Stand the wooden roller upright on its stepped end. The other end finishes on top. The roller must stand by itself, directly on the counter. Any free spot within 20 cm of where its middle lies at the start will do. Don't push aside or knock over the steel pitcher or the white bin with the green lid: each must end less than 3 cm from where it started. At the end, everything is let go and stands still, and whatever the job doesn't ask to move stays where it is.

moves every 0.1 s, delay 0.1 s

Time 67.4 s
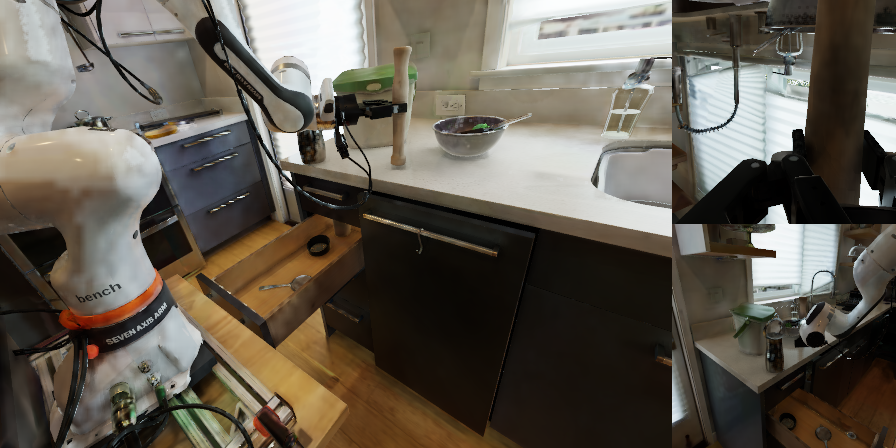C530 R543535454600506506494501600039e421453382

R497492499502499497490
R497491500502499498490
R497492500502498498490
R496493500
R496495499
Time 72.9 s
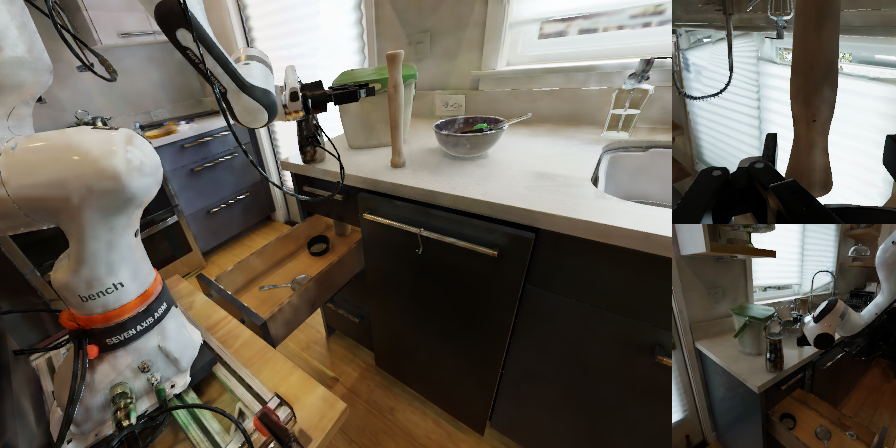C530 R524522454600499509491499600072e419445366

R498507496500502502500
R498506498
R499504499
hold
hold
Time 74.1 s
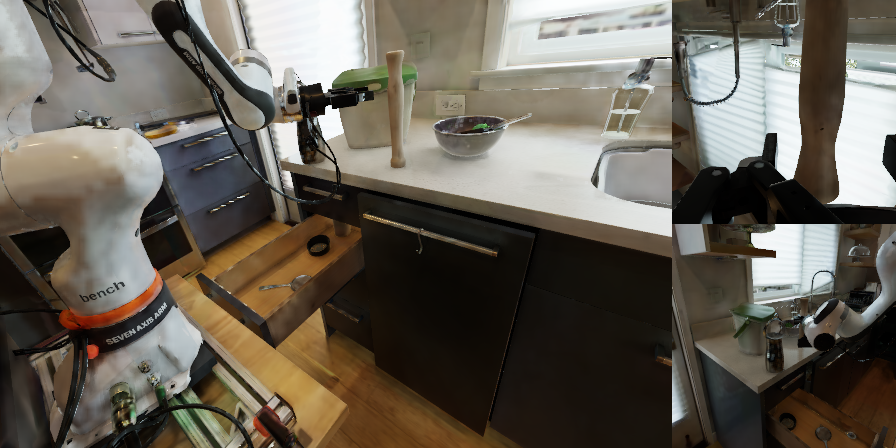C530 R523524452600501507493499600072e419445366

hold
R501499501
R501499501
hold
hold
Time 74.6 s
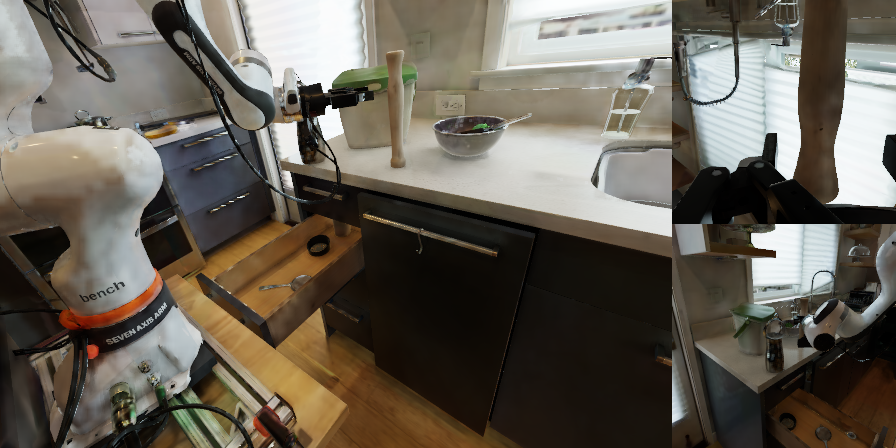C530 R524524452600501507493499600072e419445366

hold
hold
hold
hold
hold
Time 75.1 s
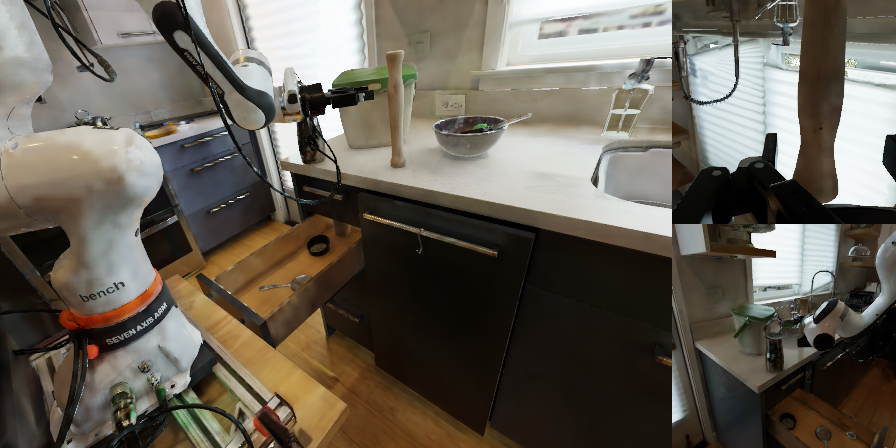C530 R524524452600500507493499600072e419445367

hold
hold
hold
hold
hold
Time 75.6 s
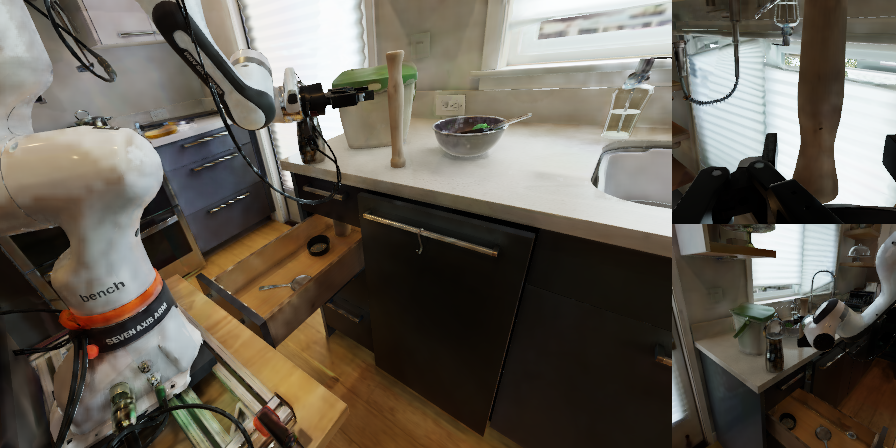C530 R524524452600500507493499600072e419445367

done
